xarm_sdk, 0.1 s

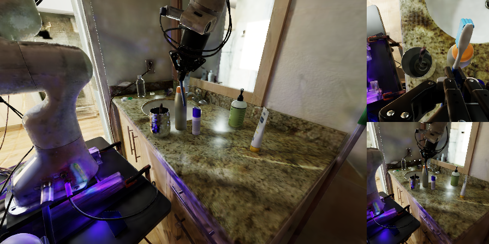R 376 -129 243, 6 47 -88, 93 -34 -12, 10. Camera -18 -507 327, 66 61 -44, 68 -73 2
arm.set_servo_cartesian([375.6, -129.0, 242.8, -172.4, -27.7, 66.4])
arm.set_gripper_position(97)

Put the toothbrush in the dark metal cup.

arm.set_servo_cartesian([348.4, -82.9, 263.6, -178.6, -47.8, 73.4])
arm.set_gripper_position(0)
